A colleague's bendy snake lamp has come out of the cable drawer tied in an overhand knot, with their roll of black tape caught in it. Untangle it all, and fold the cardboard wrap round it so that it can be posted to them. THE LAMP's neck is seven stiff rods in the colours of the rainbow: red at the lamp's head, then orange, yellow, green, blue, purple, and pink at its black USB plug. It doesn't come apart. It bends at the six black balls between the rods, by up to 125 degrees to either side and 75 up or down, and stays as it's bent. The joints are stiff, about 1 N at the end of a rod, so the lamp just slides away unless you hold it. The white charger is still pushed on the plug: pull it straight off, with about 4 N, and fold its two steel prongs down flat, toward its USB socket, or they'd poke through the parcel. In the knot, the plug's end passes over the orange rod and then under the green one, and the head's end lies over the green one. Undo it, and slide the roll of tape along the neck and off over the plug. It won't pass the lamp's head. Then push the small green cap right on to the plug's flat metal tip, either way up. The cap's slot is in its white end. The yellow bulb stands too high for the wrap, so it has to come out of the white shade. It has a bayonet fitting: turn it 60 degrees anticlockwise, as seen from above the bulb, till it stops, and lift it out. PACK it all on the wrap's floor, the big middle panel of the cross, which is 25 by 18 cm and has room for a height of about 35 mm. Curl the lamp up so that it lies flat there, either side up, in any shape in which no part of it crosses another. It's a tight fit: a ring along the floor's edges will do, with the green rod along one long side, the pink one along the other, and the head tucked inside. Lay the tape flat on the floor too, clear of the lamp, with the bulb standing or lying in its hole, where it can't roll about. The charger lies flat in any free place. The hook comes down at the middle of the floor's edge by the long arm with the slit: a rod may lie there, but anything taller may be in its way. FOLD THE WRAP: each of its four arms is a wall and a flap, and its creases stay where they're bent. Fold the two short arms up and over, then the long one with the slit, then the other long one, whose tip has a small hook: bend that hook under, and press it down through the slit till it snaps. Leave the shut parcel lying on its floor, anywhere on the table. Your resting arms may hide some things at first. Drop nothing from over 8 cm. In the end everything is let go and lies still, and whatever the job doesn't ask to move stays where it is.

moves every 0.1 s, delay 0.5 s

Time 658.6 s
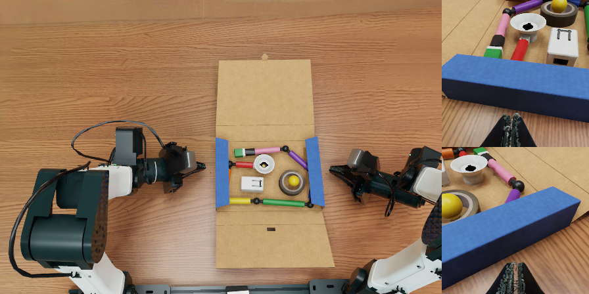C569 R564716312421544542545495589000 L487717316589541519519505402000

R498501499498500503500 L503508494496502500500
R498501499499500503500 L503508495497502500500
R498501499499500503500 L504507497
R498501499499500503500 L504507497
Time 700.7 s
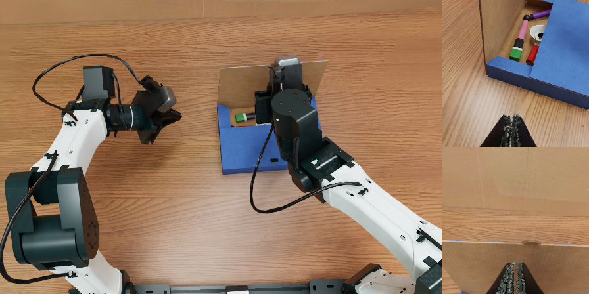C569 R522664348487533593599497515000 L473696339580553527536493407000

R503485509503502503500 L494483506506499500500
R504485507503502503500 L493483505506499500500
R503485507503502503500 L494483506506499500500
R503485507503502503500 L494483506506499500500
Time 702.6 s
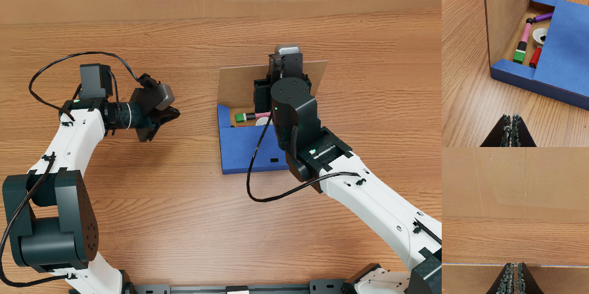C569 R522660352488531594599499513000 L472694339580553529537495407000

L497491502503500500500
L498494502
L499496501
L500498500
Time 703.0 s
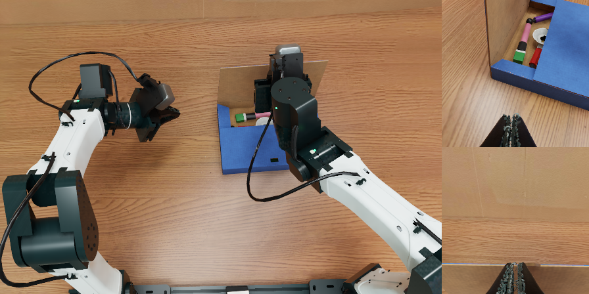C569 R522660352488531594599499513000 L472694339580553529537495407000

hold
hold
R502499510500499498500 L511497496501503494500
R503500519499499497500 L521495492501505488500
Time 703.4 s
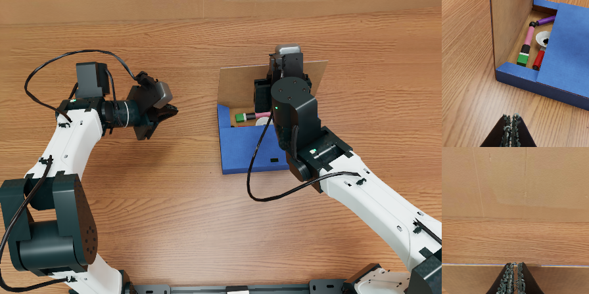C569 R522660352488531594599499513000 L471692340579552531538498407000

R504501528499499496500 L526490492502506482500
R503506531498498495500 L528488489499506479500
R501506531497498495500 L530488490496506478500
R499505530497498496500 L530492490493507478500
R496504529497498497500 L529493489491507478500
R495506529497498497500 L527494489490507479500
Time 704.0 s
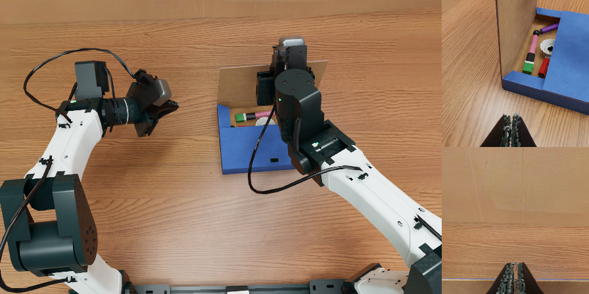C569 R523658356488530595599500512000 L472689343582547534537503407000

R495520516496498497500 L521504487484506483500
R497533504495498497500 L516515487479506488500
R496528493497499497500 L511523490480504492500
R497523487498499496500 L509523492485503496500
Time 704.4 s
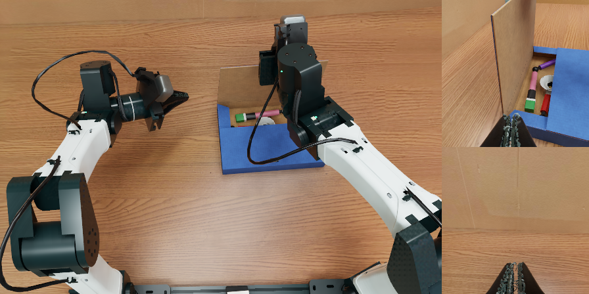C569 R524657367489533594599498512000 L480682346590526536534510407000

R498522485499499496500 L508523492487503498500
R499517485501499497500 L508523492489503499500
R499513483503499497500 L507521493491503499500
R499510482504500497500 L507521494492502499500
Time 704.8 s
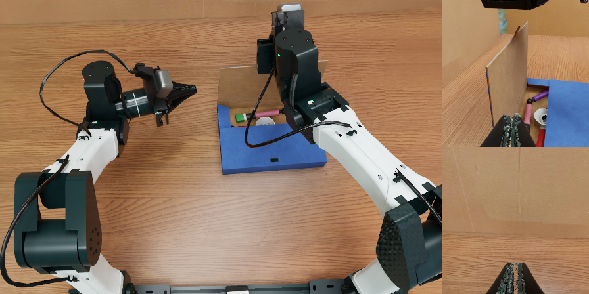C569 R523659372489534594599499513000 L485676346594511532532507405000

R499510481504500497500 L507521494492502499500
R500511481503500497500 L507521494492502499500
R500518483502500496500 L507522494492502499500
R499523486502500495500 L507522494493502500500
